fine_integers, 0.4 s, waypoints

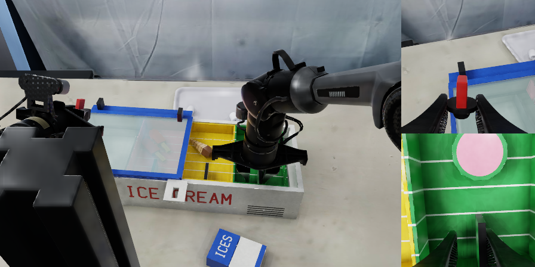R 303 -139 78, 17 -3 -98, -7 -100 2, 23. L 402 215 145, 90 -16 -40, -21 -97 -10, 25. Camera -157 -48 592, 75 2 -66, 3 -100 0
30285,-13910,7788,31014,-1093,2679,2334,40219,21492,14482,25734,-3617,16982,2491

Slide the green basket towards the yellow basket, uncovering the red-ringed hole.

30880,-8004,7972,31167,-1145,2754,2182,40208,21487,14482,25736,-3634,16984,1446
